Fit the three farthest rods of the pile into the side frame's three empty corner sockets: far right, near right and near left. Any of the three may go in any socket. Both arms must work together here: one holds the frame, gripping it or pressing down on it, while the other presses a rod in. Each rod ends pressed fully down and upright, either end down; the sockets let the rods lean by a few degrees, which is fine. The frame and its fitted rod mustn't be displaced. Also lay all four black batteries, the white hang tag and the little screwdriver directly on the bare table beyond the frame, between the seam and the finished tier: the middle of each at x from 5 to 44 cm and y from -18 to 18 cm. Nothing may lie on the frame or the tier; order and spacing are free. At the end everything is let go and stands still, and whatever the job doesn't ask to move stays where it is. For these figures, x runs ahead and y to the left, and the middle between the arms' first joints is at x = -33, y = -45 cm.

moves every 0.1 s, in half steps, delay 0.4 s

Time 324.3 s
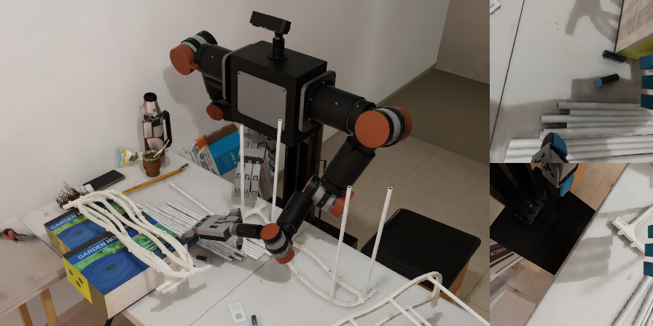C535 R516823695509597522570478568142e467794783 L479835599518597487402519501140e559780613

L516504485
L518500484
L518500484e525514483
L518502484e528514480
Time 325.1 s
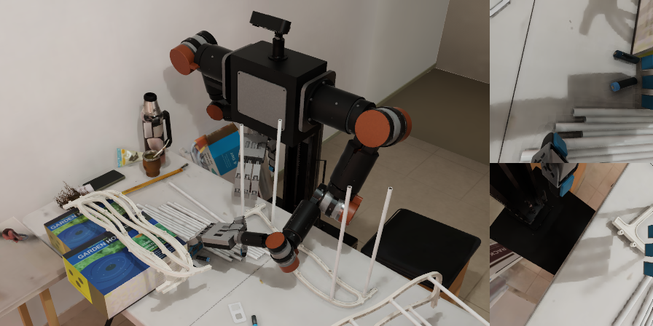C535 R516823695509597522570478568142e467794783 L485838593518597487402518501141e566784606

L522500483500492500500
L522502483501486501500e536526508
L522504486501484501500e541526509
L525504486500484500500
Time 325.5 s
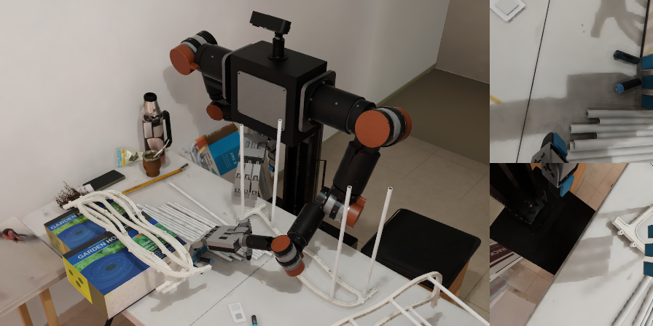C535 R516823695509597522570478568142e467794783 L489838590518597487402518499141e571786604

L513504494500492500500
L503502500
hold
hold
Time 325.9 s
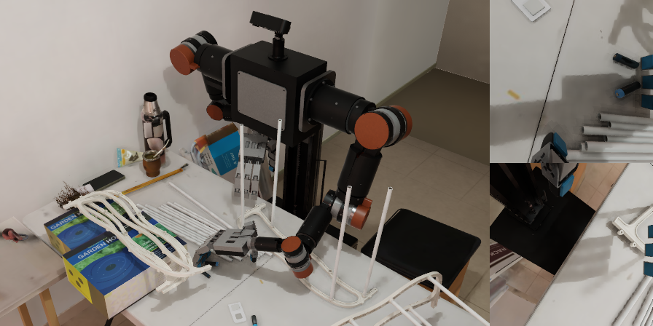C535 R516823695509597522570478568142e467794783 L494838586519598490402518489141e575789606

hold
L507500507500492500500
L513502512500484500500
L516504515500484500500
L517502517501484501500
L517502517501482501500e539520538
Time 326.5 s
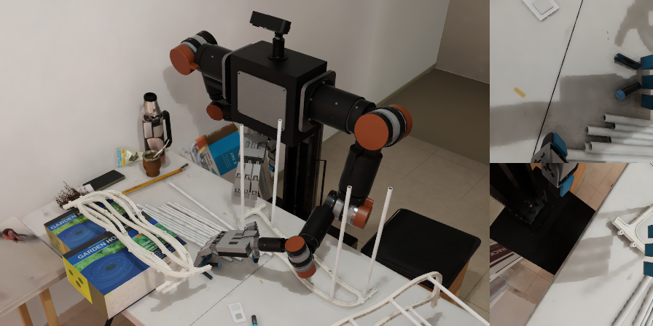C535 R516823695509597522570478568142e467794783 L495838587519598491403518484141e578792610

L516502515501482499500e541518533
L523504514501484499500
L528502510501482501500
L531502507500482500500
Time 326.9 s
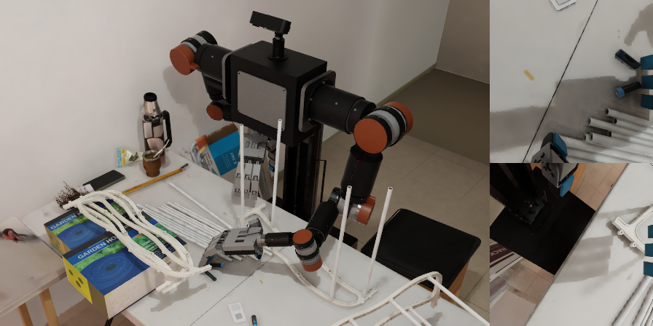C535 R516823695509597522570478568142e467794783 L498838590519598494406517472141e583795619

L534502508501484499500e545510529
L532502503503486500500e550510517
L533502500500490500500
L533500498500490500500
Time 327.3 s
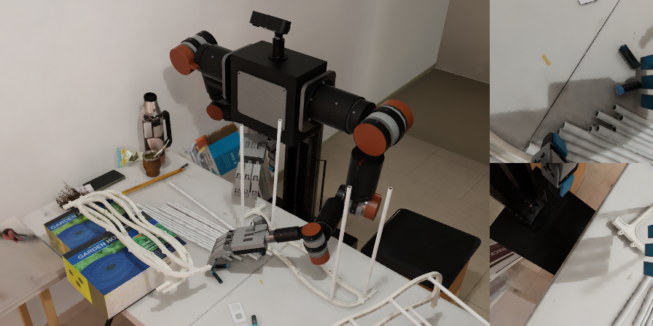C535 R516823695509597522570478568142e467794783 L504838592520598498411517458141e592798627

L533500495501490499500
L530500497501492499500
L527500497500494500500e535504503
L516502497e526504496
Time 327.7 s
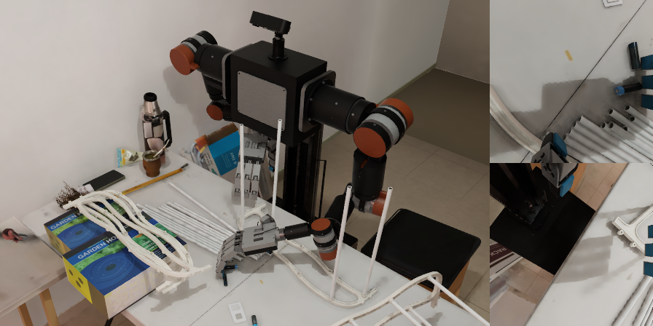C535 R516823695509597522570478568142e467794783 L510838592520598500415517451141e599800631

L506502500
hold
hold
hold
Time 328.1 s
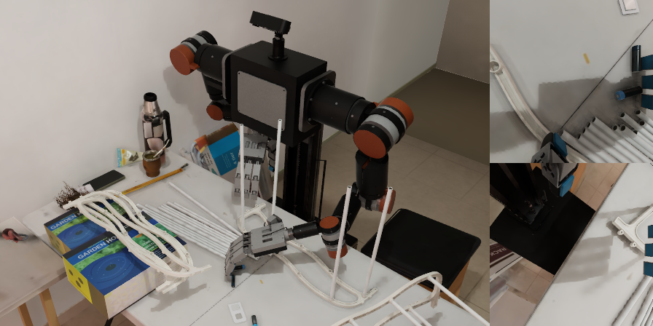C535 R516823695509597522570478568142e467794783 L516838591520598502417518447141e604800633

L507500496500498500500
L517500492500496500500
L520500493500496500500
L520500493500496500500
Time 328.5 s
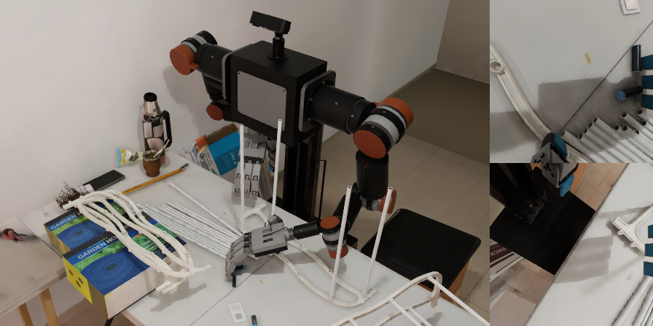C535 R516823695509597522570478568142e467794783 L516838591520598502417518447141e605800633

L522500491500494500500
L523500493
L523500493500496500500
L523500490500494500500
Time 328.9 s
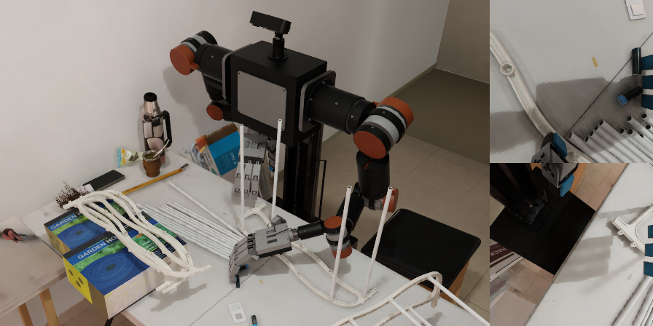C535 R516823695509597522570478568142e467794783 L520838589520598502419518444141e608800634

L523502490500494500500
L523502490500494500500
L525502489500494500500
L525502489500494500500
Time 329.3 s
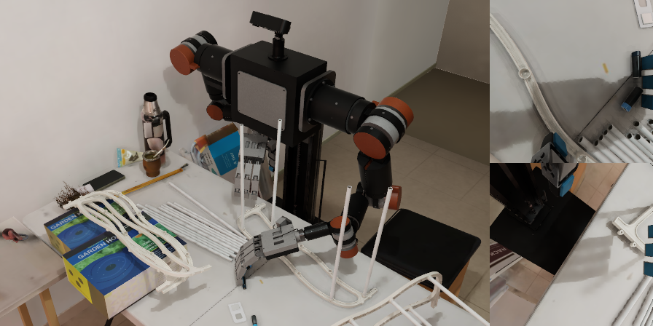C535 R516823695509597522570478568142e467794783 L525838588520598503421518442141e611800636

L523502490500492500500
L523504490500492503500
L520504490500494503500
L519504491500492503500
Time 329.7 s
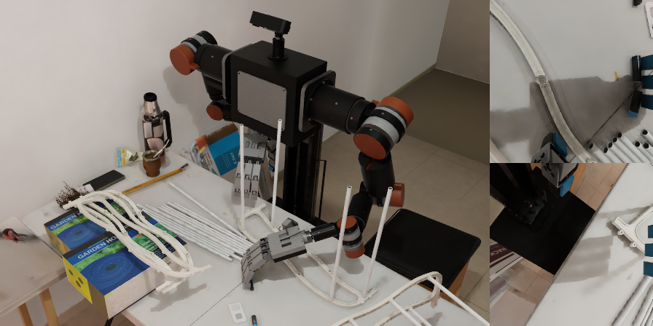C535 R516823695509597522570478568142e467794783 L530838585519598504424518438142e614800637

L516504491500492503500
L515506492500494503500
L513504491500494503500
L515504492500494503500
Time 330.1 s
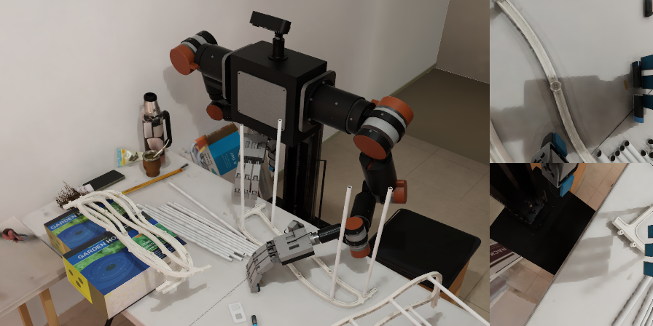C535 R516823695509597522570478568142e467794783 L534838583517599505427515433142e617800640

L507502496
hold
hold
hold
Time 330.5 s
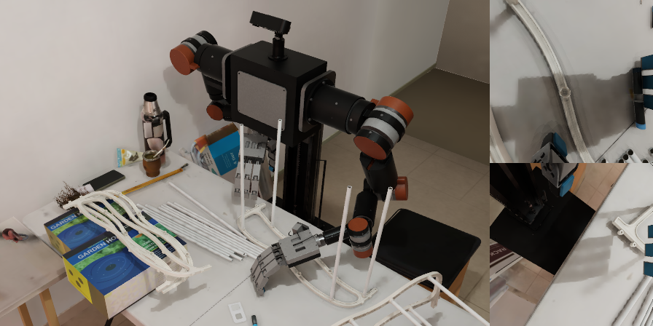C535 R516823695509597522570478568142e467794783 L538839581514599505430513430143e618799642

L490500501
L479498500500504500500
L477498513500508500500
L480500526499510501500
L483500532500512503500
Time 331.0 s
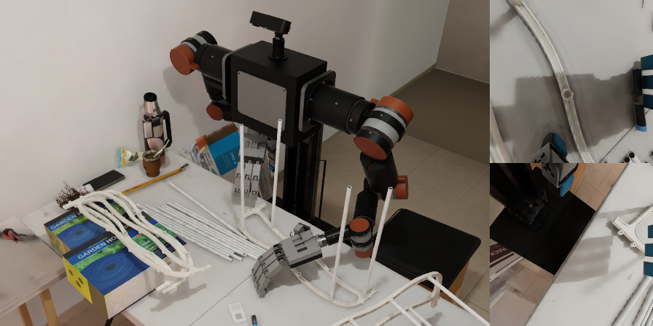C535 R516823695509597522570478568142e467794783 L536840581514599505430514430143e617799642

L484502536501510501500
L490502533500508503500
L494502532500506503500
L497502530500504500500
